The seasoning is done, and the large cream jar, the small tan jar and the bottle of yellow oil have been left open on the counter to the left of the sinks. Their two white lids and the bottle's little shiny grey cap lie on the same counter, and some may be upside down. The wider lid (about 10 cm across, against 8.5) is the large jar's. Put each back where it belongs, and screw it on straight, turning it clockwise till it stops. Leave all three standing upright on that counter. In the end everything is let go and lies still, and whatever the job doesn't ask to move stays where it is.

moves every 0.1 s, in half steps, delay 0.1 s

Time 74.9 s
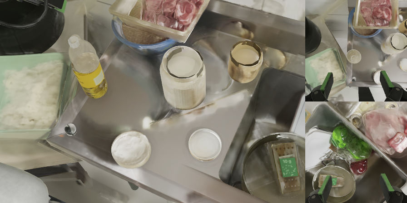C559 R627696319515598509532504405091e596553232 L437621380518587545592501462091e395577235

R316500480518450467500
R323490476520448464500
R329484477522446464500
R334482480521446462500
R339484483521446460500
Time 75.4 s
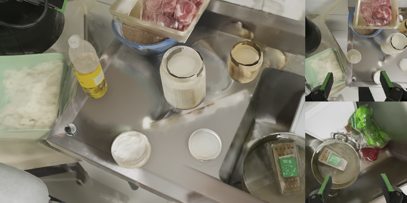C559 R588700318526593526563504422091e588553232 L437621380518587545592501462091e395577235

R338484489523446459500
R332482503526446463500
R331492518525450469500
R328506529523456478500
R337524541521462486500
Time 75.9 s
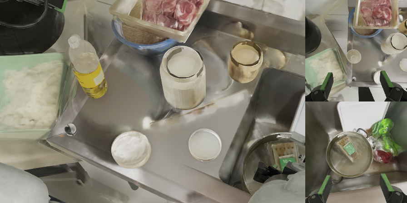C559 R556697314535579550586493450091e581554233 L437621380518587545592501462091e395577235

R345542549519468493500
R358558560520474499500
R369566568521478503500
R380566573524480504500
R385562576526480504500
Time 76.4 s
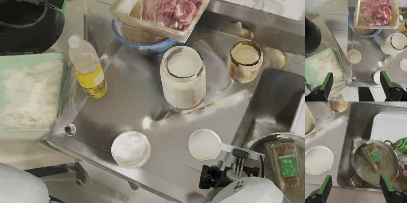C559 R530703323527567569595494469091e583565260 L437621380518587545592501462091e395577235

R400548570526484504500
R411538564524486504500
R430524550519490503500
R446514540517492504500
R466504529513494503500
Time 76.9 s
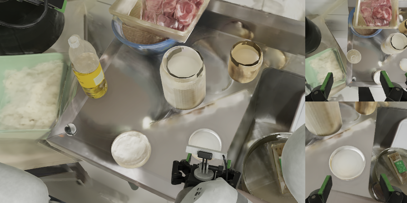C559 R514712333519559579598497478091e576580275 L437621380518587545592501462091e395577235

R480496519509496504500e497516513
R489492513507498502500e504508507
R492490510505498503500
R494490508505498503500
R494492508505498503500
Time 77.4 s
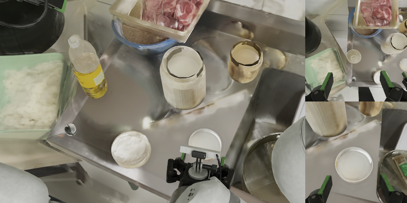C559 R511713336518556581598498480091e574583277 L437621380518587545592501462091e395577235

R495494505
R497496503
hold
hold
hold
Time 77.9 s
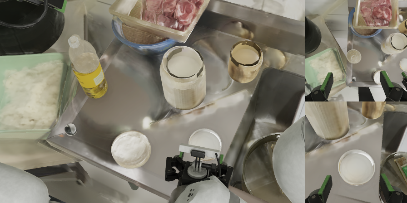C559 R510712337517555582598500481091e574583278 L437621380518587545592501462091e395577235

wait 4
R502512500
R502524500
R505532505
R507536513
R508528525
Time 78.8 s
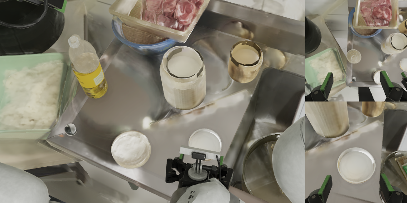C559 R510714336516555582598500481091e575585279 L437621380518587545592501462091e395577235

R508518533e511522518
R507508535e514518515
R507506535
R504504526
R501504522
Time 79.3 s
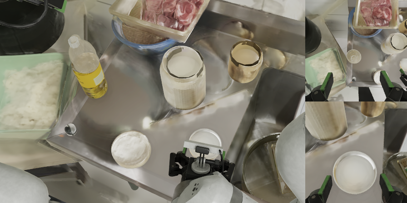C559 R512717341516554583598502479091e576588282 L437621380518587545592501462091e395577235

R501504520
R499504521
R500504516497496497500
R500506516495496497500e515510511
R502508518495496495500e515512511
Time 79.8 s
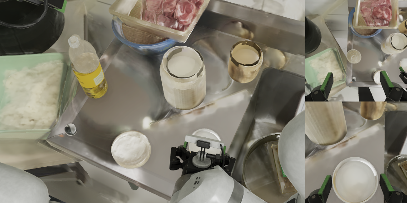C559 R513716345517553583598502479091e578589283 L437621380518587545592501462091e395577235

R502508518495496495500
R500508515495496495500
R496508509495496497500
R495506503495496497500
R494504501495496497500
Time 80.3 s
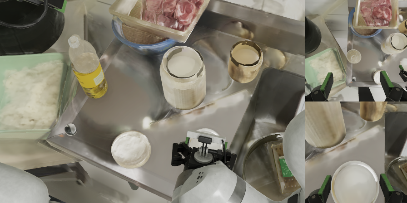C559 R514717347517553583598502479091e579591284 L437621380518587545592501462091e395577235

R494504501495496495500
R494504501495496495500
R496504501495496497500
R498504500
R502504500
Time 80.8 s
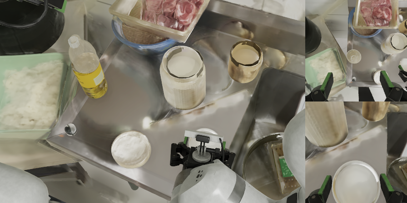C559 R513717347516554582598501480091e579591284 L437621380518587545592501462091e395577235

hold
hold
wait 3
R500500500500502500491
R500498500500502500491
R500498500500502500482
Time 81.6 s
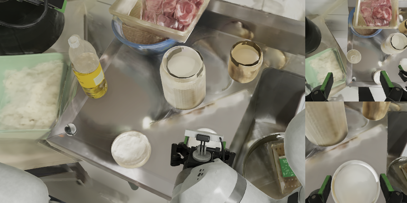C559 R513717347516555582598500481089e580591284 L437621380518587545592501462091e395577235

R501500498500502500485
R501500498500502500476
R501498498500502500476
R501498498500502500476
Re507504504
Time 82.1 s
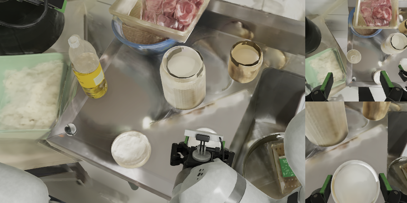C559 R513717347516555582598500481087e580591284 L437621380518587545592501462091e395577235

R502480500e512492497
R502462500
R508424500501498489490
R513390501503496481490
R521376503508484442490 L512502497499506502500
R529376501514472408490 L523506494495514503500
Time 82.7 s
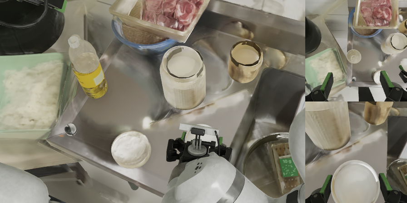C559 R511710348518556581598495482087e581588283 L437621380518587545592501462091e395577235

R532390496517464380490 L554512486488530509500
R529404491519460370490 L580518482483544515500
R527414493517460364490e411466442 L616522477476562520500
R531416499517460362490e419468442 L642522475471576524500
R530410505514466360490 L660528472468584527500
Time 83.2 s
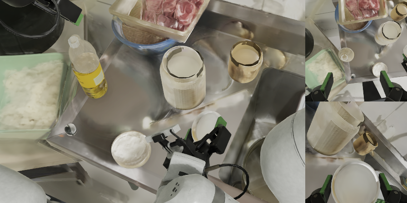C559 R515695348532531590569428500087e571583276 L447625375520592535581505442091e391573242

R527400510514470360490 L666534471468586529500
R522394515512478359490 L665542469472582528500
R521396517510486357490 L662548465476578527500
R519400518510500357490 L657554461483574523500
R515402517510510359490 L652558456487570522500
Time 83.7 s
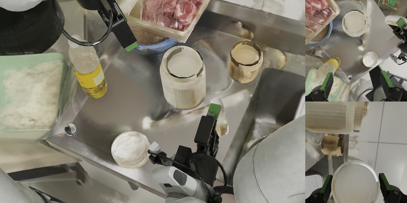C559 R520682350535498594482402504087e559583271 L476634367514598511541504409091e393559266

R511408518513518361490 L645558455490566519500
R505416519513522363490 L642556456493562514500
R500430523514524375490e444528483 L631550463495556512500
R498440523514522383490e451528484 L620544468494550510500
R493448520514518402490 L601536475494542508500
